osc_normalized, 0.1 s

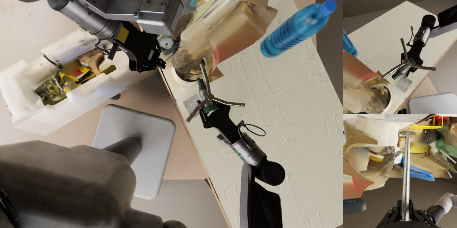R 278 -241 158, 55 83 -7, -83 56 4, 11. L 315 -111 281, -8 -63 -77, -100 10 2, 0. Camera 194 -151 717, 5 -3 -100, 26 -96 4

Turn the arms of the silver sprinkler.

[0.010, -0.024, 0.011, 0.106, 0.108, -0.028, 1.00, 0.027, 0.063, 0.026, 0.000, 0.000, 0.000, 1.00]
